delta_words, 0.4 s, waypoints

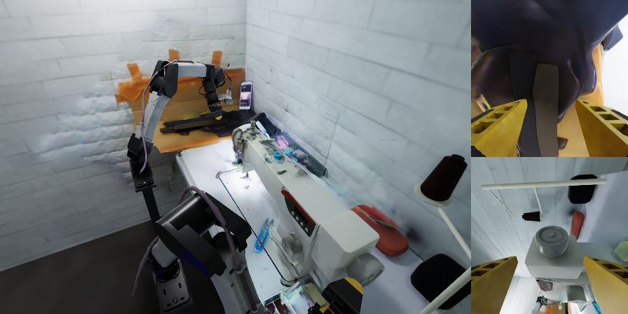R 222 512 216, 79 -4 62, 2 100 4, 93. L -95 592 1159, 22 98 3, 22 -2 -97, 69. Camera 680, 0 60 80, 100 0 0

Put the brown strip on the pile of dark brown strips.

R right 0 tipaway 0 open 1 L left 51 up 94 near 10 tipaway 3 cw 1 tipright 10 open 14
